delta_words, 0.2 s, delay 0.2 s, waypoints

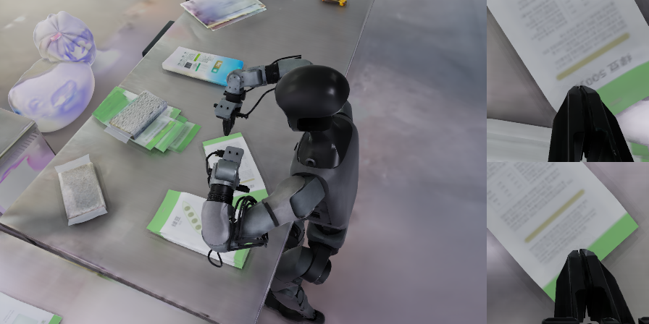R -51 880 756, -20 85 -50, -92 1 38, 0. L -30 877 557, 11 90 42, 97 -1 -25, 0. Camera 950, 0 81 59, 100 0 0

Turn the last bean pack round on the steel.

R left 6 up 2 away 5 cw 1 L right 16 down 1 near 7 tipnear 1 cw 3
